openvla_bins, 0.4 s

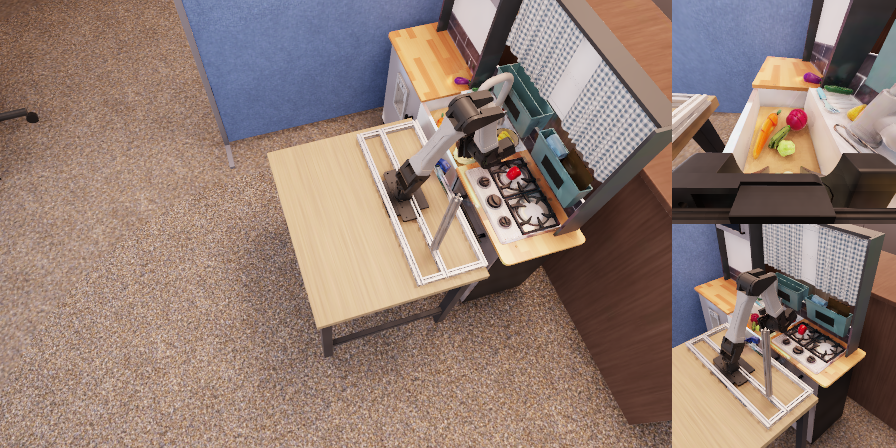R 472 -298 1678, -22 -64 73, 96 -26 6, 46. Camera 1454, 0 -46 -89

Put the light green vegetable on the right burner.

130 112 147 130 125 122 161
